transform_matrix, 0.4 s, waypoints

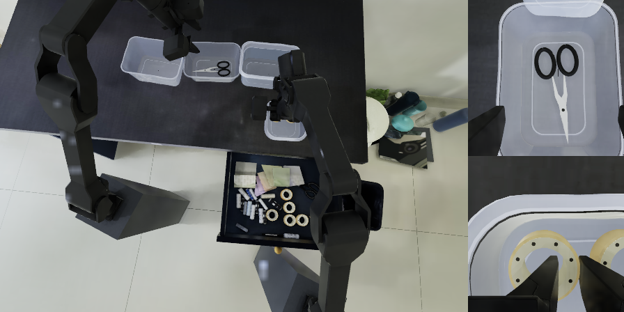R 454 -22 28, 22 9 -97, 38 -93 0, 9. L 498 267 144, 24 -42 -88, -91 -41 -6, 63. Camera 148 -13 675, 20 10 -98, 44 -90 0
right matrix: 0.899 0.380 0.219 0.454 0.369 -0.925 0.090 -0.022 0.237 0.000 -0.972 0.028; gripper: 0.009
left matrix: 0.332 -0.912 0.239 0.498 -0.814 -0.406 -0.416 0.267 0.476 -0.057 -0.877 0.144; gripper: 0.063

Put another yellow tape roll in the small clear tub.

right matrix: 0.899 0.380 0.217 0.454 0.369 -0.925 0.088 -0.021 0.234 0.001 -0.972 0.028; gripper: 0.020
left matrix: 0.334 -0.912 0.240 0.498 -0.813 -0.407 -0.415 0.267 0.476 -0.056 -0.878 0.144
